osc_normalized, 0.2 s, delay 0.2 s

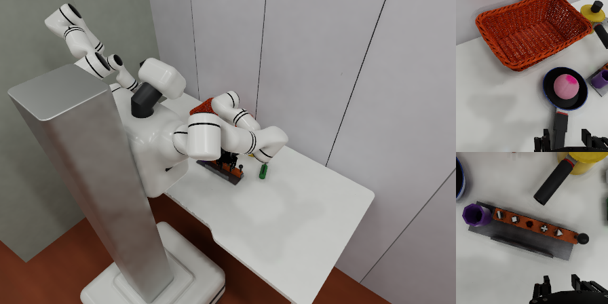R 237 -113 108, 0 0 -100, 36 -93 0, 36. L 258 282 147, 31 -36 -88, -57 -81 13, 50. Camera -392 -618 1027, 55 43 -72, 62 -79 0

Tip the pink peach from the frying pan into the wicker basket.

[0.000, 0.000, 0.000, 0.000, 0.000, 0.000, -0.18, -0.002, -0.032, -0.106, 0.005, -0.092, -0.099, -0.61]
